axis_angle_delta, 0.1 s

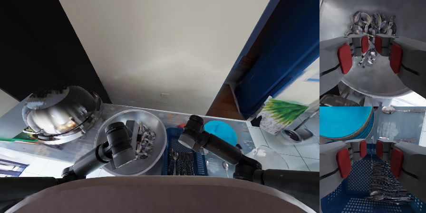R 334 -306 170, 3 -37 -93, -100 5 -5, 28. L 367 144 228, 29 0 -96, -95 10 -29, 22. Base. Head 0 50. Camera 78 0 943, 63 0 -77, 0 -100 0

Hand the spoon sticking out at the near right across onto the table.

right position: 0.0 0.0 -0.1; rotation: -0.78 0.63 0.08 0.1; gripper: 2.4
left position: 0.0 0.0 0.0; rotation: 0.78 0.08 -0.62 0.1; gripper: 3.0
base: 0.0 0.0 0.0
